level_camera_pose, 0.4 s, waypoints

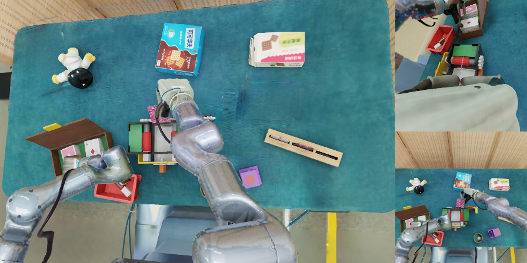R -238 698 139, -64 64 -42, -26 33 91, 0, tips -2 98 101, -19 116 134, -25 92 89, -46 87 89, -60 89 72. L -549 844 2, -4 84 54, -100 1 -9, 70, tips 31 86 126, 47 151 135, 43 85 81, 56 87 66, 71 88 55. Camera 906, -19 98 10, 98 19 0
R440674285436564458474533591000t500500500i500500500m500500500r500500500l500500500 L363711251496584554400501491070t500500500i500500500m500500500r500500500l500500500

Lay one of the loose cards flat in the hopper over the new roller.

R416683270439556443469549581000t500500501 L363711251496584554400501491077
